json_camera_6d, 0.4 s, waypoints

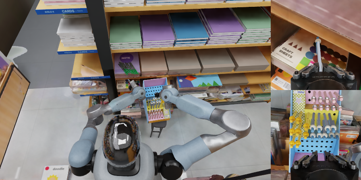R 168 30 1233, -11 -1 99, -98 16 -11, 17. L -37 -60 1499, -22 -27 94, 85 -52 5, 9. Camera 1286, 0 -55 -83
{"right": {"position": [0.168, 0.030, 1.233], "rotation": [0.159, 0.987, 0.028, -0.981, 0.161, -0.112], "gripper": 0.017}, "left": {"position": [-0.037, -0.060, 1.499], "rotation": [-0.476, -0.808, -0.347, 0.851, -0.522, 0.048], "gripper": 0.009}}

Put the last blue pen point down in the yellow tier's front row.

{"right": {"position": [0.168, 0.030, 1.233], "rotation": [0.158, 0.987, 0.028, -0.981, 0.160, -0.113], "gripper": 0.017}, "left": {"position": [-0.035, -0.063, 1.489], "rotation": [-0.479, -0.808, -0.343, 0.851, -0.523, 0.046], "gripper": 0.000}}
